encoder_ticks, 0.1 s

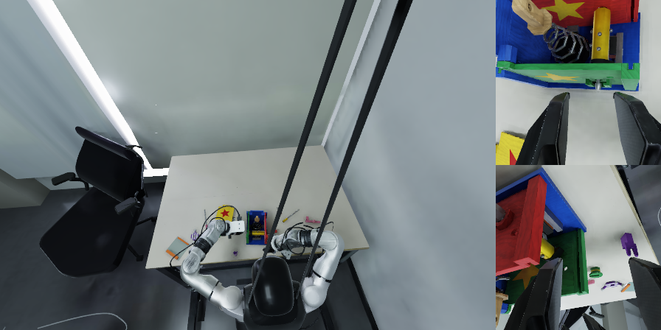R joints -131 -57 123 -32 -54 -23 8, 236 -21 122, 22 44 -87, -85 52 4, 40. L joints -95 75 -91 1 -49 6 -48, 318 89 139, 21 -62 -76, -95 4 -30, 29. Camera -77 75 1094, 65 -4 -76, -9 -100 -2
554,1399,3442,1689,1431,1788,2134,40,962,2901,1010,2060,1494,2115,1497,29

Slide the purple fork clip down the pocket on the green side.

597,1552,3384,1673,1573,1914,2314,41,1012,2738,1024,2471,1426,1976,1206,27
